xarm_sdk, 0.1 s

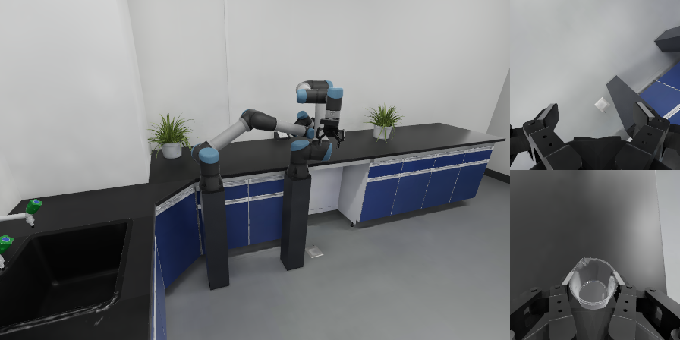R -325 651 153, -14 69 -71, 98 20 0, 42. L 329 299 316, 1 -1 -100, -68 -74 0, 85. Camera 1490 -500 757, -87 29 -39, 31 95 0
right.set_servo_cartesian([-325.4, 650.8, 152.9, -179.7, -44.9, 101.1])
right.set_gripper_position(415)
left.set_servo_cartesian([328.8, 298.9, 315.5, 179.7, -0.9, -42.5])
left.set_gripper_position(850)

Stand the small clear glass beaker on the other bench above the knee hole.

right.set_servo_cartesian([-348.9, 685.3, 88.2, -179.7, -44.9, 101.8])
right.set_gripper_position(16)
left.set_servo_cartesian([328.7, 298.9, 315.5, 179.7, -0.9, -42.5])
